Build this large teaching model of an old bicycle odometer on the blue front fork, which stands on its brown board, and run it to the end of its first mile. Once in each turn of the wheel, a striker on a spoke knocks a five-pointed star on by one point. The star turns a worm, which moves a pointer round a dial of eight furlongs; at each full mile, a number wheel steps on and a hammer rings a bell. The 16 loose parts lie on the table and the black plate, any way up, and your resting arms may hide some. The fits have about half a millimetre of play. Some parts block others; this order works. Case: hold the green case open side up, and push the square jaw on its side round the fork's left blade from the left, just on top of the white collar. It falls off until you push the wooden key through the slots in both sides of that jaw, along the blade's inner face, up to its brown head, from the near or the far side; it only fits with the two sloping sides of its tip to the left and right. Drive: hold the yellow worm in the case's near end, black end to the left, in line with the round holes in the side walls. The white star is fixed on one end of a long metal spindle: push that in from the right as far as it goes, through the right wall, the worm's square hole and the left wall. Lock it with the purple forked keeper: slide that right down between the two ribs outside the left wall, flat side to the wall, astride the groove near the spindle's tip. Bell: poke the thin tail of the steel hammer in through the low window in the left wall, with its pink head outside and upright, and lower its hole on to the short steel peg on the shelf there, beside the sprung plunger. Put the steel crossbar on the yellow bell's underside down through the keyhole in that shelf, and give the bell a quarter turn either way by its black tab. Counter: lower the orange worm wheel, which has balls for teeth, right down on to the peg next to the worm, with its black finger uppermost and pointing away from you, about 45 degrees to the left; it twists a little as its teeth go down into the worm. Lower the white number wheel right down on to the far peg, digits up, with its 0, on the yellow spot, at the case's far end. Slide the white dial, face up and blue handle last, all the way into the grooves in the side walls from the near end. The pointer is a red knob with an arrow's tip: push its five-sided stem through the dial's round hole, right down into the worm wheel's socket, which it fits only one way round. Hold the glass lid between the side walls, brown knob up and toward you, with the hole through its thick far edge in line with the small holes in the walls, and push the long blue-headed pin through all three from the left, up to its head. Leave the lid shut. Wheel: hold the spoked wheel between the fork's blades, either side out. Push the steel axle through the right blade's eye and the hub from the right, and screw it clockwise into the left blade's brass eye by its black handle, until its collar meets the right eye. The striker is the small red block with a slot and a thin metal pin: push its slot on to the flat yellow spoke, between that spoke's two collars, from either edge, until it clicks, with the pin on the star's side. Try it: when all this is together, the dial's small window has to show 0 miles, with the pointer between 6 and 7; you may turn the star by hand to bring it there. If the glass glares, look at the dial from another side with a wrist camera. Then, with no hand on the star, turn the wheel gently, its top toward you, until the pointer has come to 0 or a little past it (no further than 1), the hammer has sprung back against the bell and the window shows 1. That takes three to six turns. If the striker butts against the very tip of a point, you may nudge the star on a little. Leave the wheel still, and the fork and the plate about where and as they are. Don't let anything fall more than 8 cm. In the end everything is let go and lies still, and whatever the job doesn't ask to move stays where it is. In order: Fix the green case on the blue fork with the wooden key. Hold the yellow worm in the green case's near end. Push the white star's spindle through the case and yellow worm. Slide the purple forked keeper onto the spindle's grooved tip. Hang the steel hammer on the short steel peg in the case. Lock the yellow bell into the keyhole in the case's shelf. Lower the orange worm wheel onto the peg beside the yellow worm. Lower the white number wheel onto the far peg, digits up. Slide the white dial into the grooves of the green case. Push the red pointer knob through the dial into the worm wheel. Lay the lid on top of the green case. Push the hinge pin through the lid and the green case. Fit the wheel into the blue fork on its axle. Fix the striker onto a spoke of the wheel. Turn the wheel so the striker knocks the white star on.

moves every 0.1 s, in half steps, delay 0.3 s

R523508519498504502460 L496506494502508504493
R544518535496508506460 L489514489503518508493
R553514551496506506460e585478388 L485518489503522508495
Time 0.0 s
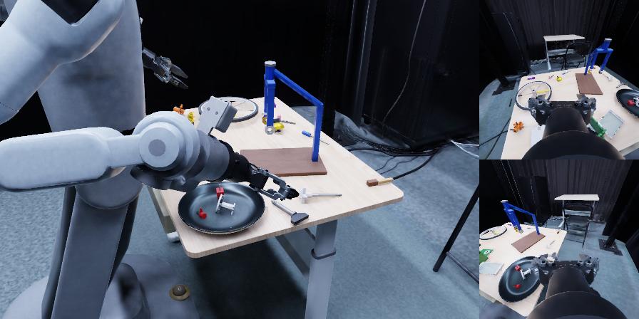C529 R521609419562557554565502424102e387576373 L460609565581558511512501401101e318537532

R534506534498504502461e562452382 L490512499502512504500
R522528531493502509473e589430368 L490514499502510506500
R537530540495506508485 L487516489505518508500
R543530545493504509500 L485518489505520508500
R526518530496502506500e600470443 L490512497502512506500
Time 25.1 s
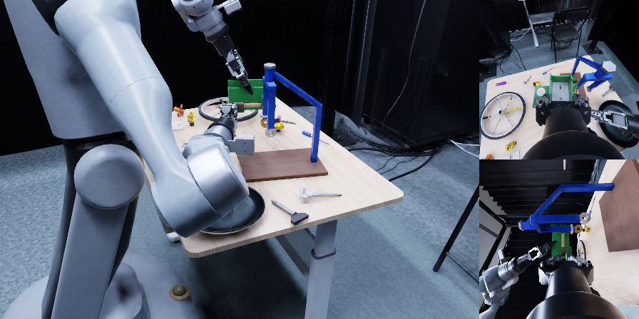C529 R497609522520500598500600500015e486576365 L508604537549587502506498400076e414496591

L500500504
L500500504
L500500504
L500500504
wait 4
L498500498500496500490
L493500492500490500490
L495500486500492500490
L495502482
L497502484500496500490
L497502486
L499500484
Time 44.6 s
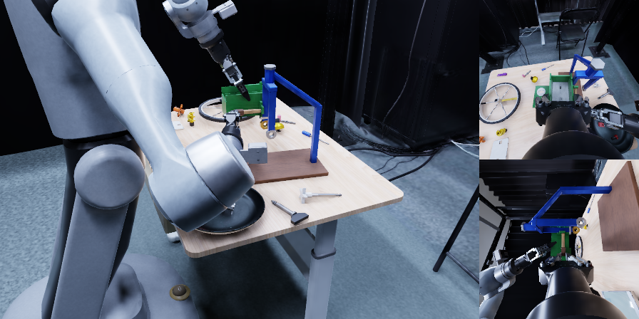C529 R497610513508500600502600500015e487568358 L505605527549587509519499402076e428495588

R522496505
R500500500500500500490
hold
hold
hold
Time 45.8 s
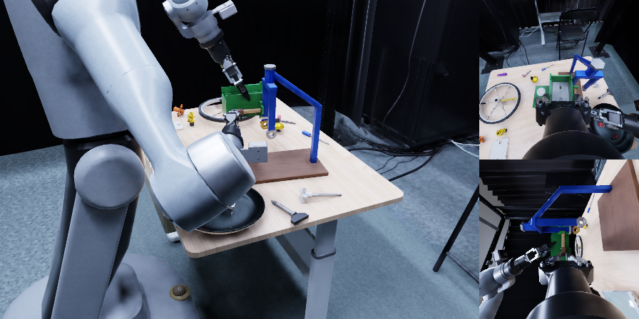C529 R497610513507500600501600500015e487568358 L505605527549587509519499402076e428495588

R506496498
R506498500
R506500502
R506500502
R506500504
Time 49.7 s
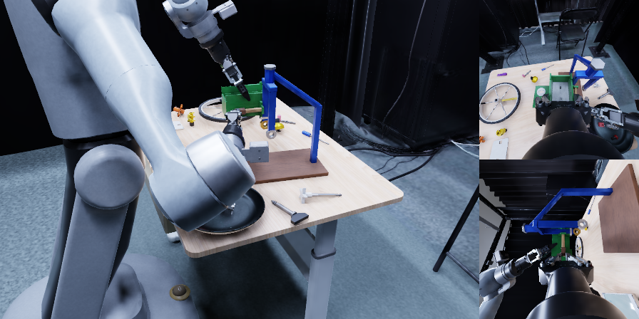C529 R498610513509500600502600500015e487568358 L505605527549587509519499402076e428495588

R492502501
R492502501
R492502501
R492502501
R492502501
R492500501
R494500500
R496500500
hold
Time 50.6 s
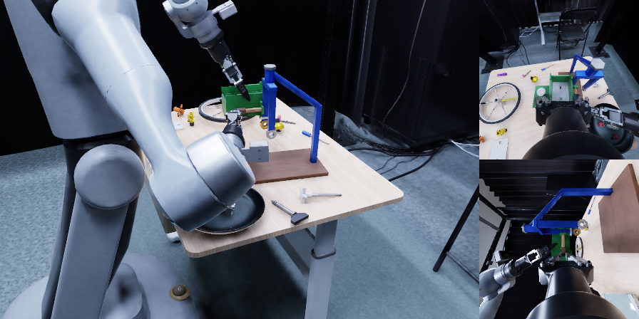C529 R498610513509500600502600500015e487568358 L505605527549587509519499402076e428495588

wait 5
R504502500
R508502501
R514500503
R514500501
R514500501
R516500503
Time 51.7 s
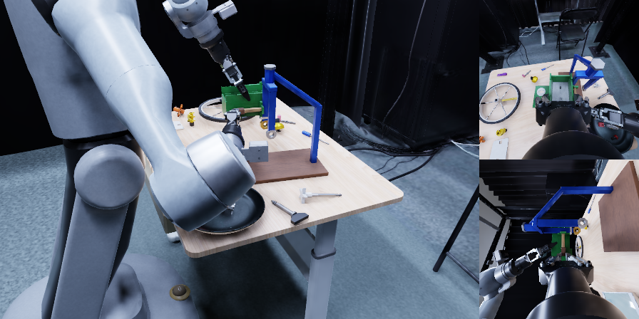C529 R498610513508500600502600500015e487568358 L505605527549587509519499402076e428495588

R518500503
R514500503
R514500503
R516500503
R520500503
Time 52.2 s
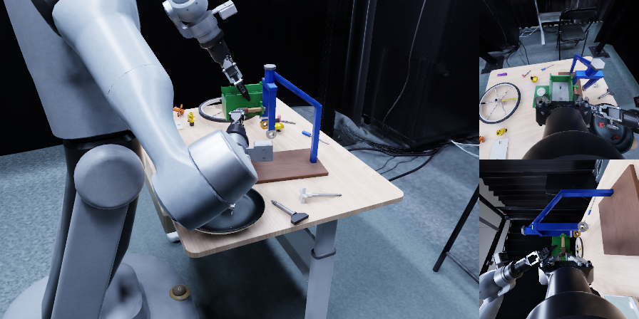C529 R500610513508500600502600500015e488568359 L505605527549587509519499402076e428495588

R500500500500500500490
R500500500
hold
hold
hold
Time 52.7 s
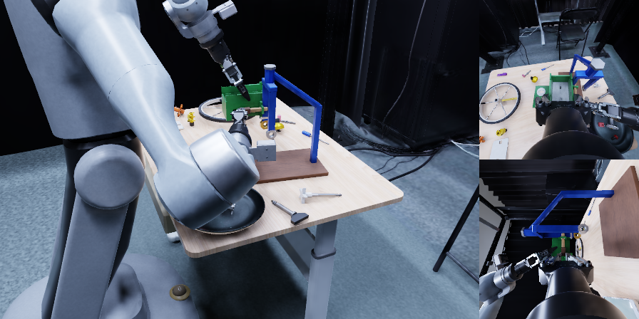C529 R501609514507500600502600500015e488568359 L505605527549587509519499402076e428495588

R506500502500502500490
R510500501502504500490
R514500501
R514502501
R514500503
R514500503
R514500503
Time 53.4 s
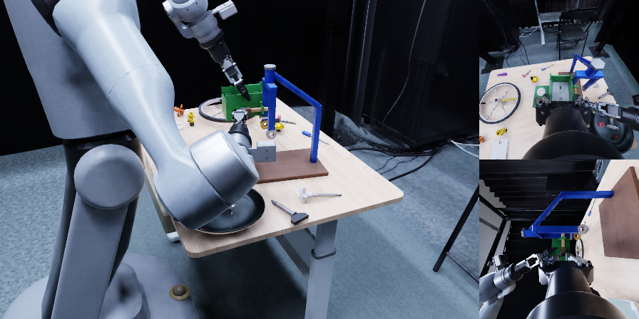C529 R502609514508499600502600501015e488569359 L505605527549587509519499402076e428495588

R514500501
R514500501
R516500503500498498490
R500500500500500500490
R500500500500500500490
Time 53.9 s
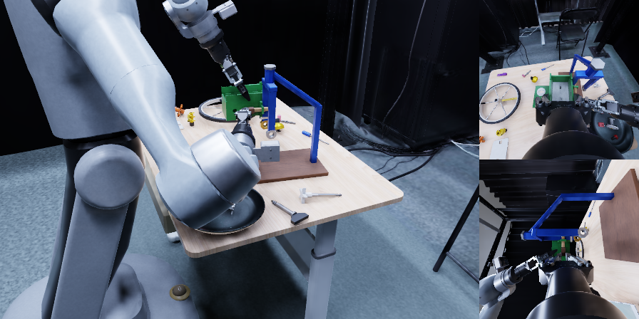C529 R504609514508499600501600501015e489569360 L505605527549587509519499402076e428495588

hold
hold
hold
hold
R506500500500502500490
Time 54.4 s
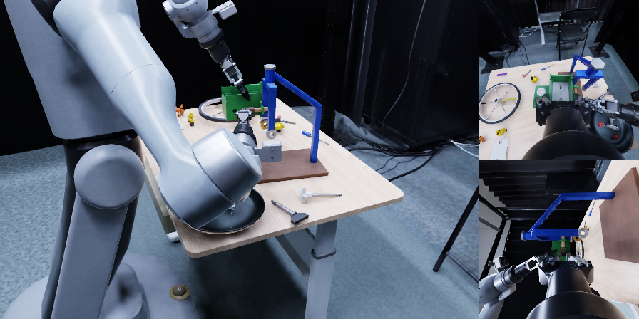C529 R504609514507499600501600501015e489568360 L505605527549587509519499402076e428495588

R510500499500506498490
R512500499500504498490
R516500501500500498490
R520500501
R522500501498500498490
R500500500500500500490
hold
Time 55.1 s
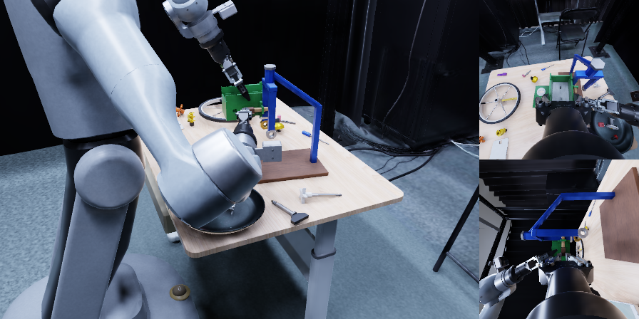C529 R504609514506499600501600501015e489568360 L505605527549587509519499402076e428495588

hold
hold
hold
hold
hold
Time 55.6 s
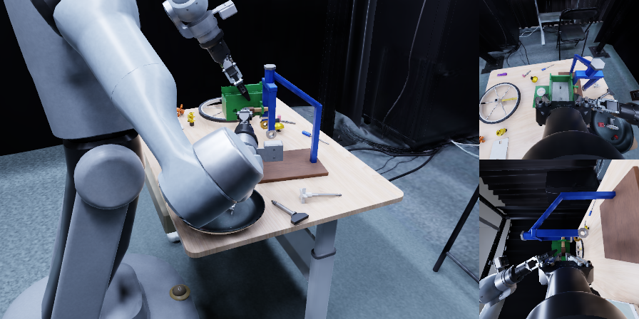C529 R504609514505499600501600501015e490568360 L505605527549587509519499402076e428495588

hold
R504500500
R508500501
R510500501
R514500501
R518498497500506498490
R520496493500512496490
R522496493500510496490
R524496494
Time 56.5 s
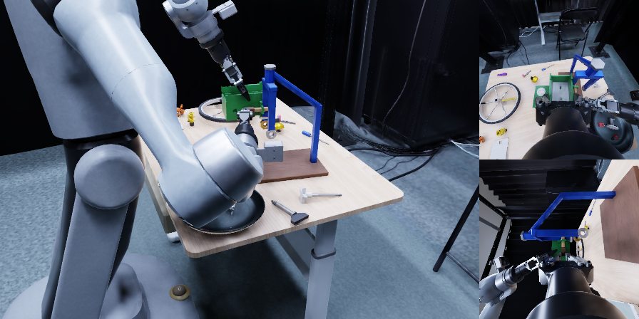C529 R504609514505498600501600502015e490568360 L505605527549587509519499402076e428495588

R524498500502502500490
R524500506502500502490
R524500506502506502490
R520500501502510500490
R510500499502506500490
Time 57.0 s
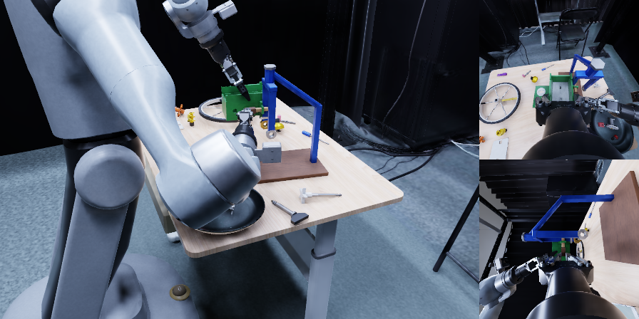C529 R506609514509498600501600502015e489569360 L505605527549587509519499402076e428495588

R512500501
R514500503
R518498501
R500500500
R500500500500500500490
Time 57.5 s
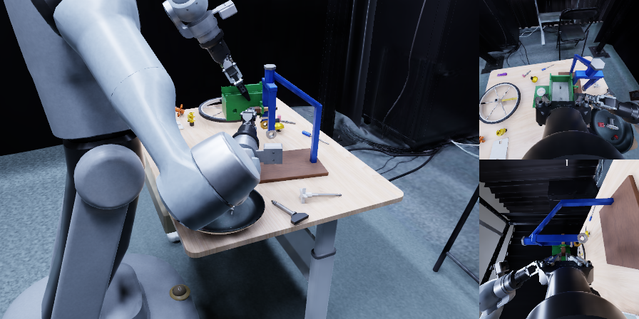C529 R508609515512496599501600504015e489570361 L505605527549587509519499402076e428495588

hold
hold
hold
hold
hold
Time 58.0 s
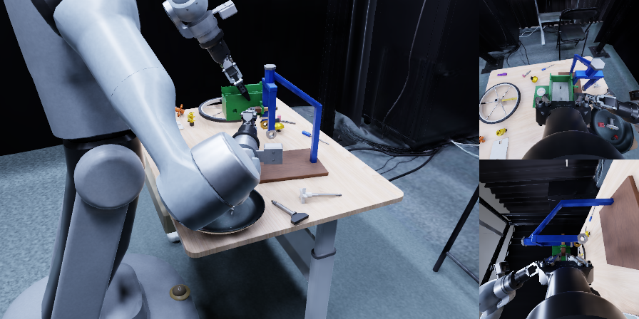C529 R509609515513496599501600504015e489570361 L505605527549587509519499402076e428495588

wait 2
R502500500
R504500500
R506500500
R508500499
R506500500
R506500500
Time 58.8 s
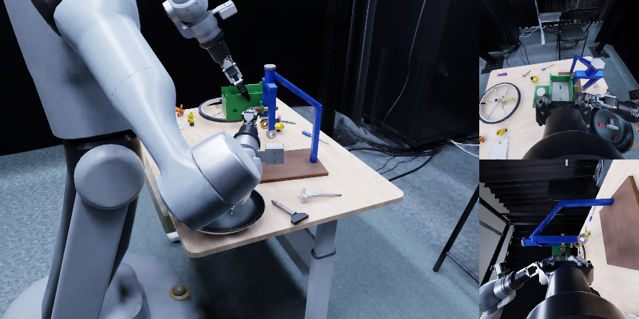C529 R509609515512496599501600504015e489570361 L505605527549587509519499402076e428495588

R506500500
R506500500
R506500500
R506500500
R506500500
R506500500
R504500500500500500514
R502500500500500500513
R500500500500500500509
R494500500
R494500500
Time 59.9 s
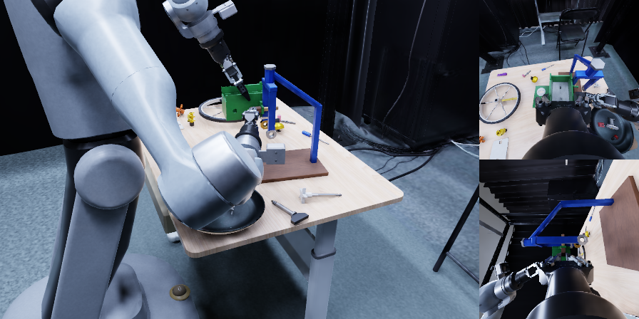C529 R510609515512496599500600504020e489570361 L505605527549587509519499402076e428495588

R494500500
R494500500
R494500500
R494500500
R494500500
R496498500
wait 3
R497502492 L500500502
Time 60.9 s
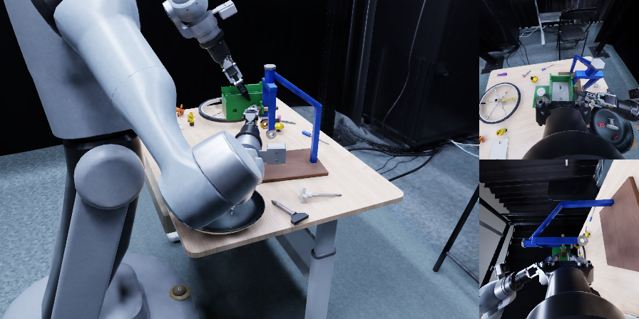C529 R510609515512496599500600504026e489570361 L505605527549587509519499402076e428495588

R497502484 L502500504
R497502480 L502500504500502500490
R495500480 L502500506
R495500480 L503500508502502500490
R495502490 L502500506
R497502490 L503500508
R497500484 L503500510
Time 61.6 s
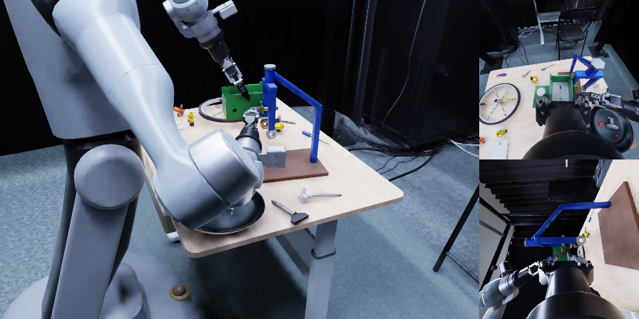C529 R510609511512496599501600504026e488568359 L505605527549587508518499402076e427496588

R497502480 L503500510500502500490
R495502480 L505500512
R495502480 L503500512
R497502488 L503500512
L505500516502502500490
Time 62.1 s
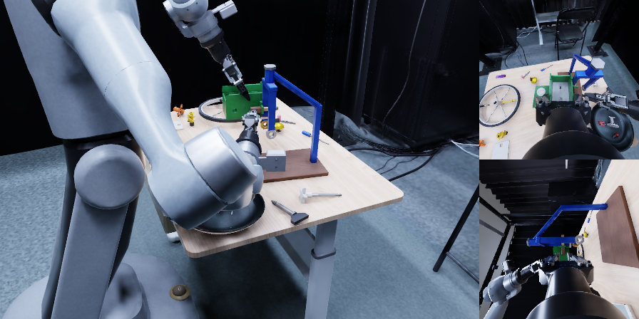C529 R509609507512496599501600504026e487566356 L505605528549587507516499401076e426495588

L507500520
L507500522502502500490
L510500523
L510500525502502500490
L512500527
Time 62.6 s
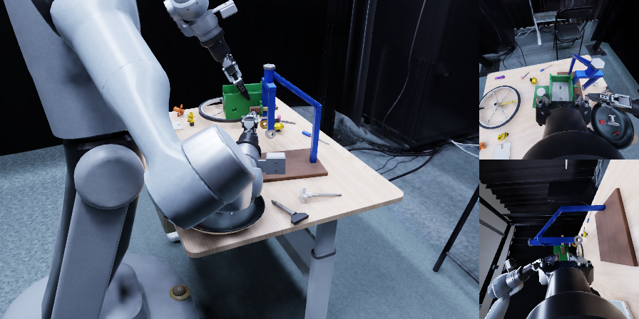C529 R509610505512496599500600504026e487565355 L505605528549587505513499401076e424495589

L512500529502500498490
L512500529502502498490
L512500531
L514500531504500500490
L514500533
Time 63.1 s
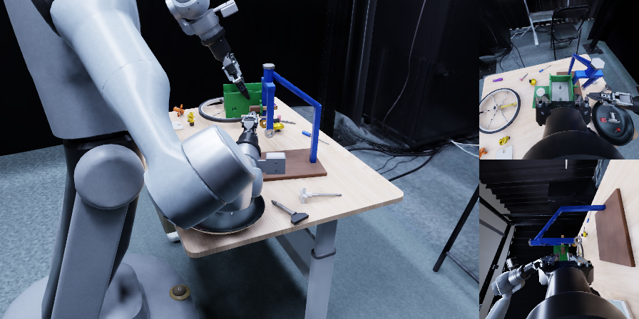C529 R509610505512496599500600504026e487565355 L505605530549587502508498400076e420496590

L514500535504500498490
L514500531
L512500533
L514498535504498500490
L514498533
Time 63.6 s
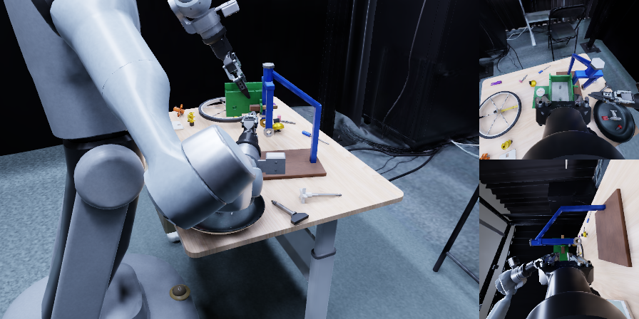C529 R509610505512496599500600504026e487565355 L506605532549587500504498400077e417496591

L512500529504496498490
L512500527504496498490
L512498527504494498490
L512498525504494498490
L512500525504494498490
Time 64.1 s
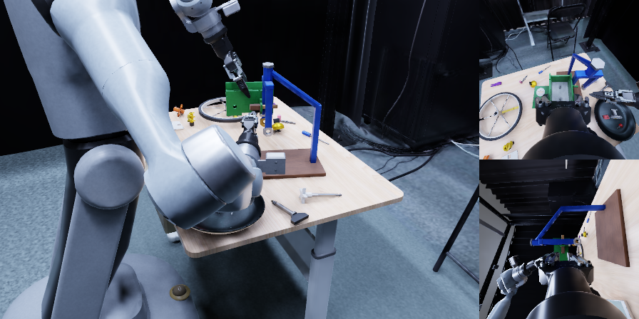C529 R509610505512496599500600504026e487565355 L506605533548588499502498400077e416496591

L512500525504494498490
L512498525504494498490
L512498525504494498490
L509500521504496498490
L507500516
L505500512502498500490
L503500508
L502500502
L502500502500500500490
L502500504500500500514
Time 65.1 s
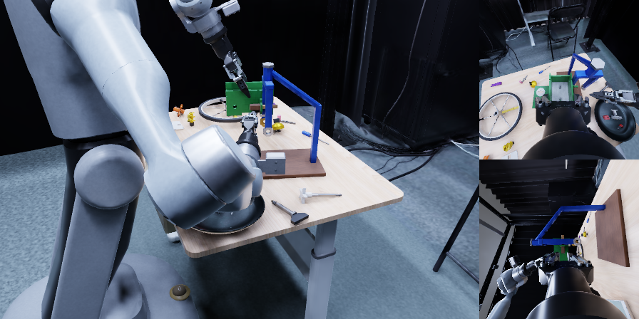C529 R509610505512496599500600504026e487565355 L506605533548588499502498400077e416496591

L502500504500500500512
L502500506502500500509
L500502506
L501502508
L501502508
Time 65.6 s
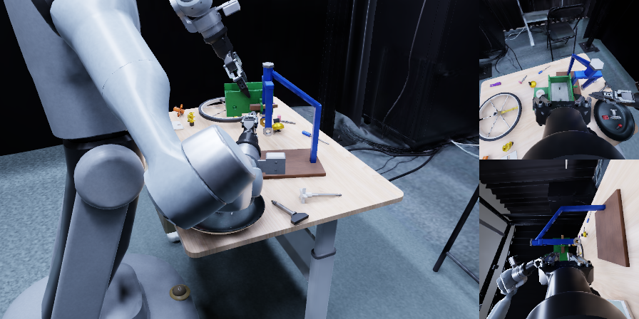C529 R509610505512496599500600504026e487565355 L507605532548587499502497400086e415496591

L501502508
L501502508
L499502508
L499502508
L500502506
L500502506
L498502506
L499502508
L500502506
L500502506
L498502506
L498502506
L500502506
L500502506
L498502506
L498502506
L500502506
L500502506
L498502506
L498502506
L500502506
L500502506
L498502506
L498502506
L500502506
L500502506
L482472507
L466444508
L459446521495496488460
L454464537491496479460
L454484531491496485469
L458484531491496483488
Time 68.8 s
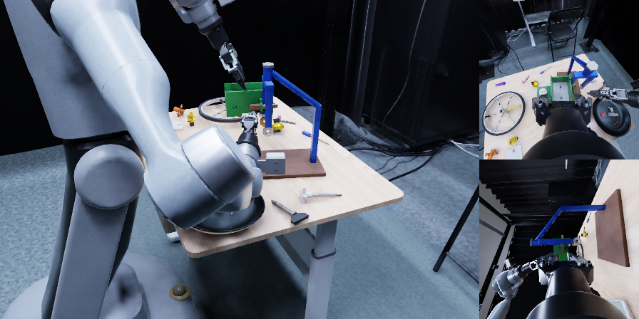C529 R509610505512496599500600504026e487565355 L503597534550586499502498400082e406497591

L457480543490496477500
L458488537489494479500
L460490537493496480500
L455488547497498480500
L449490553495496482500e384526389
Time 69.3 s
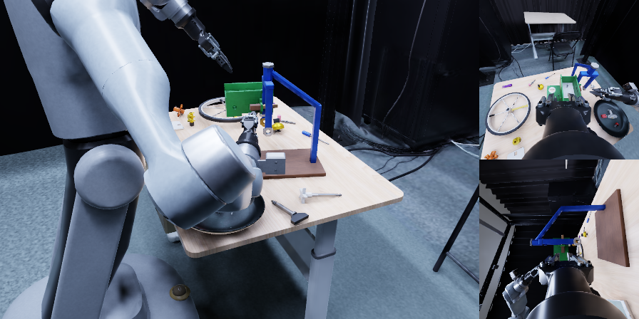C529 R509610505512496599500600504026e487565355 L492591545566575495503490401047e363523587

L468494538497496490500e438488440
L469500544501498492500
L457500551505504490500
L448504566505502490500e445464433
L469504544e472448474
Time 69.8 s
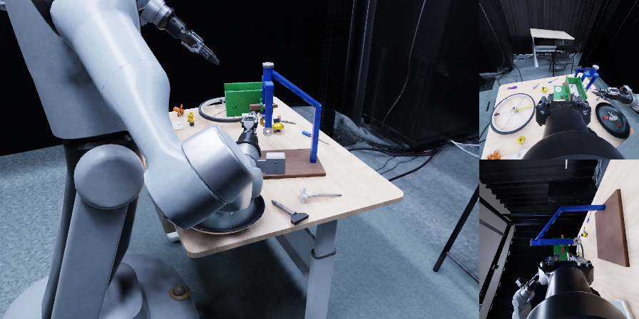C529 R509610505512496599500600504026e487565355 L483588554577564492501486401047e335539564

L467514544504500498500
L459516547506506496500
L448524564506504496500e478468467
L467516544e489472487
L471532540504502502500
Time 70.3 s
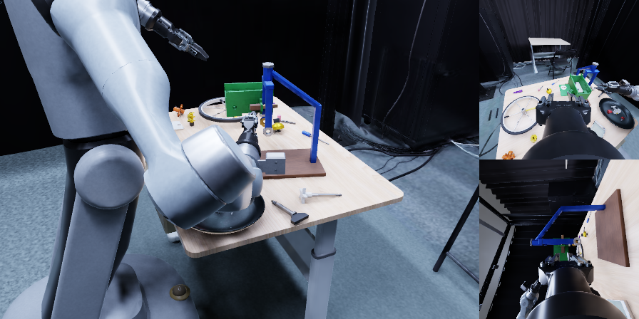C529 R509610505512496599500600504026e487565355 L473588564581558490494491401047e325532552

L468542538506506502500
L459556549504506504500
L474536530
L478546526500502504500
L477560522502506506500
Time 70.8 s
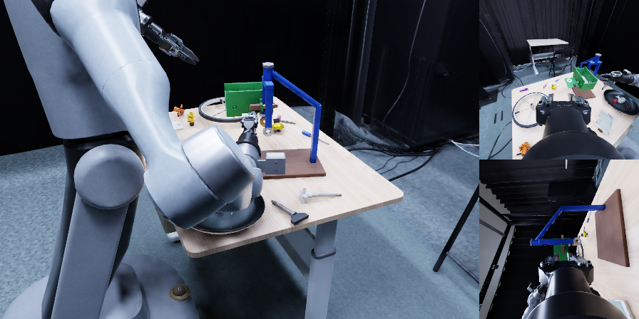C529 R509610505512496599500600504026e487565355 L465595574582557488488496401047e323527549

L472574530503504510500
L481546521502502506500
L481546519500502506500
L479562521503506508500
L474574526503506510500
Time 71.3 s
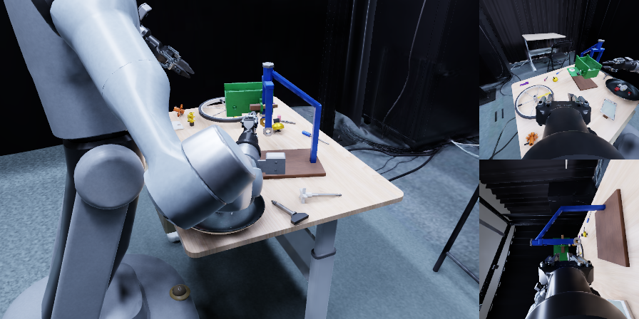C529 R509610505512496599500600504026e487565355 L460607580579560486484498401047e326526554

L481546519
L483544519502502504500
L481558521502506506500
L476568526503506510500
L483546521502504506500
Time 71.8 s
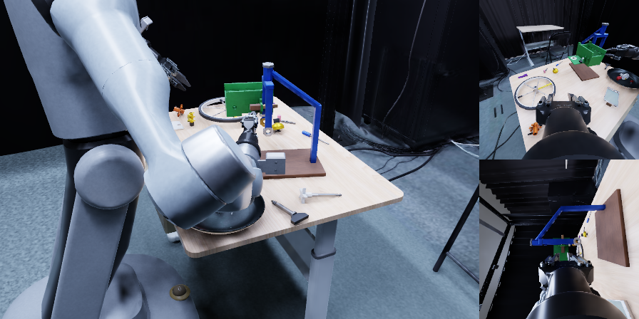C529 R509610505512496599500600504026e487565355 L456620584575564483479499402047e330526560

L485536517502502504500
L485538517502502504500
L487536517502502504500
L489530515
L491524513502500504500
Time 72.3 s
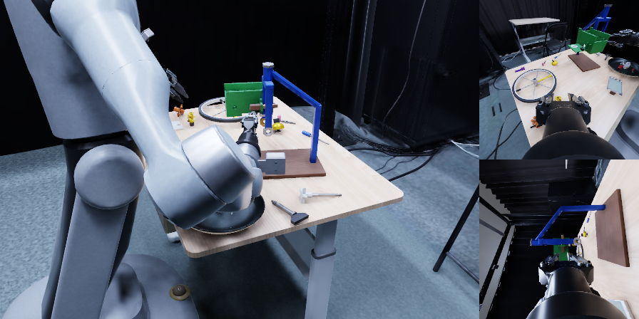C529 R509610505512496599500600504026e487565355 L452631587571568480474499404047e335526567

L491520511
L495516510500500502500
L493516509500502502500
L493514509
L493514509
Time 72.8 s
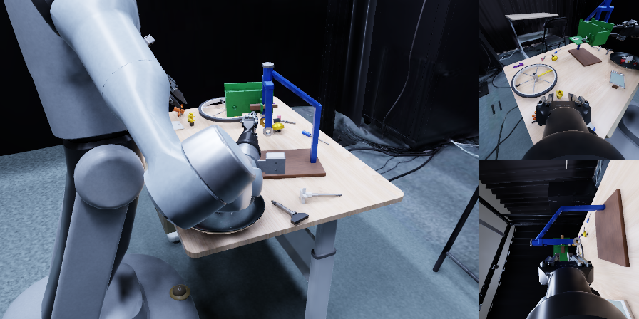C529 R509610505512496599500600504026e487565355 L450637589569570480472500404047e339526570

L494514506
L496508506
L498504504
L498502504
L498502504
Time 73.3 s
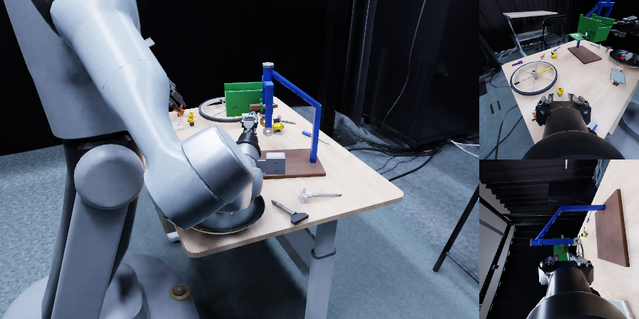C529 R509610505512496599500600504026e487565355 L449640590568570479471499404047e340526572

L498502504
L498502504
L498502504
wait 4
L514512497502502502500
L524522494
L526522492
L516520495
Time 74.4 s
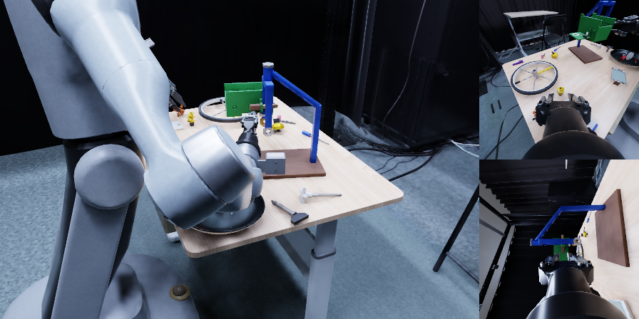C529 R509610505512496599500600504026e487565355 L449641591568570479471500404047e341526573

L508512497
L508510497
L510512497
L510510495
L508510495
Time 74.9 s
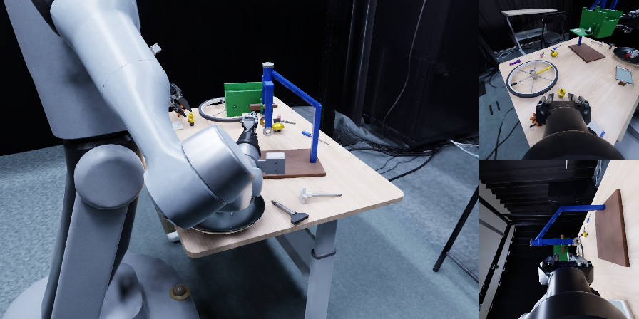C529 R509610505512496599500600504026e487565355 L454645590567571479471500404047e348526578

L508510497
L508510497
L504508498
hold
hold
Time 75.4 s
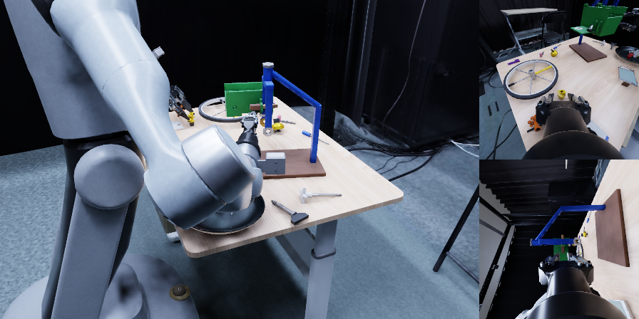C529 R509610505512496599500600504026e487565355 L456648589568571479471500404047e352525581

L502500500500500500469
L502500500500500500469
L500500500500500500478
L500500500500500500489
L500500500500500500489
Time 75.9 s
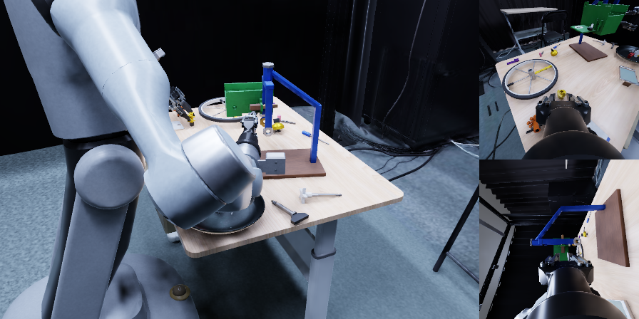C529 R509610505512496599500600504026e487565355 L457648589567571479471500404032e353525582

L500500500500500500489
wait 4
L500466500502502500490
L500432498
L509438491512512499490
L513464483524524500490
L513484479526528502490
L509498481524526502490
